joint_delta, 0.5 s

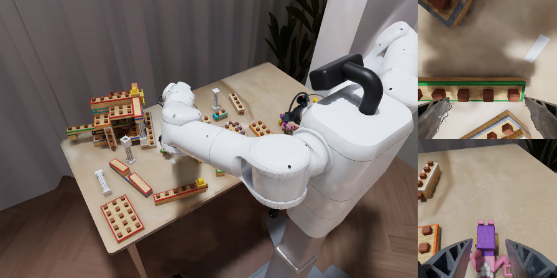R joints 15 -28 -70 -127 105 -39 -60, 385 -324 83, 74 -26 -62, -33 -94 0, 37. L joints 11 -72 18 -49 21 -22 -58, 587 158 50, 23 11 -97, -45 89 0, 86. Camera -238 542 957, 57 -40 -71, -58 -82 0

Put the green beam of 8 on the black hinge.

R500500500500500500500499 L519482506538511490522501
